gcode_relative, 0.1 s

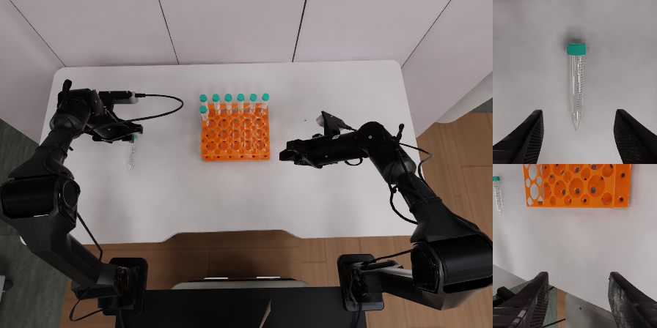R 285 -131 182, 11 63 -77, -1 -77 -64, 45. L 380 333 97, 3 -1 -100, -2 -100 1, 53. Camera 34 -9 921, 30 -1 -95, -2 -100 1

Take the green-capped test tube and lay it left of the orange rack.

T1 G91 G1 X0.0 Y0.0 Z0.0 A0.0 B0.0 C0.0 S46.4
T2 G91 G1 X0.1 Y-0.1 Z-0.6 A0.0 B0.0 C0.0 S53.7
